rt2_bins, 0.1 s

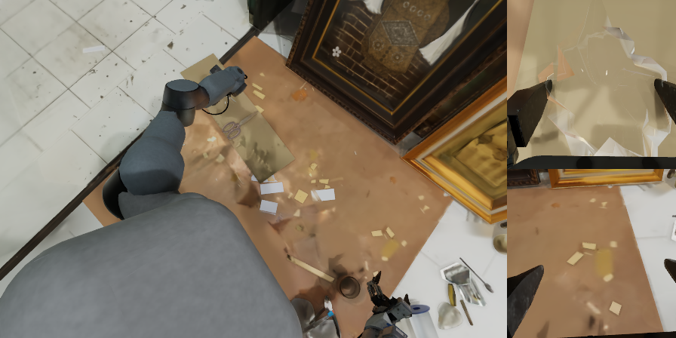R 433 -332 240, 81 21 -55, 25 -97 0, 101. L 352 701 13, -12 39 -91, 96 28 0, 86. Camera 108 11 1199, 15 23 -96, 84 -55 0

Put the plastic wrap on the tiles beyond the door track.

0 128 128 128 128 128 128 0 128 129 132 128 128 128 116
